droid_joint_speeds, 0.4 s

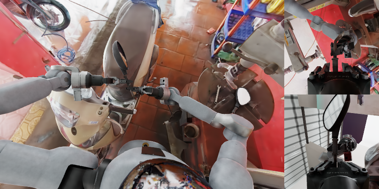R joints -18 59 -52 89 118 -29 -61, 347 128 371, -20 80 56, 17 59 -79, 9. L joints 79 36 -12 -118 41 -20 -52, 377 126 378, 20 -94 -26, 37 32 -87, 34. Camera 95 34 962, 36 4 -93, 12 -99 0

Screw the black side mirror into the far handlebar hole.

[0.00, 0.00, 0.00, 0.00, 0.00, 0.00, 0.00, 1.00, 0.00, 0.00, 0.00, -0.01, -0.01, 0.00, 0.00, 1.00]
